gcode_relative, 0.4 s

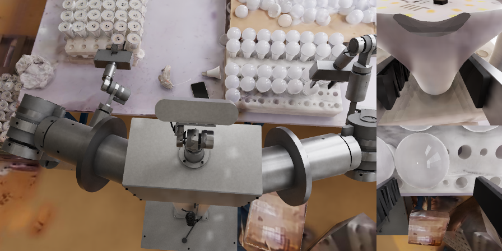R 417 -542 188, 0 0 -100, 0 -100 0, 72. L 613 396 145, 94 0 -34, -1 -100 -1, 42. Camera -249 4 1370, 35 2 -94, 6 -100 0

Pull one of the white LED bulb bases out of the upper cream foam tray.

T1 G91 G1 X6.0 Y6.3 Z10.9 A0.1 B-3.4 C4.1 S71.5
T2 G91 G1 X-1.1 Y-1.0 Z19.9 A0.0 B0.0 C0.0 S0.0
